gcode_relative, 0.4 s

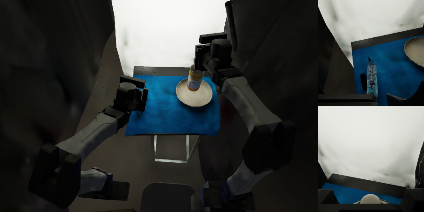R 501 -111 269, 90 25 -35, 27 -96 0, 36. L 360 156 146, 86 -12 -50, -18 -98 -8, 62. Camera -123 27 852, 55 3 -84, 7 -100 1

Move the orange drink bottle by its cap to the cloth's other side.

T1 G91 G1 X0.3 Y0.4 Z-0.1 A0.0 B0.2 C0.0 S22.3
T2 G91 G1 X0.0 Y0.0 Z0.0 A0.0 B0.0 C0.0 S62.5
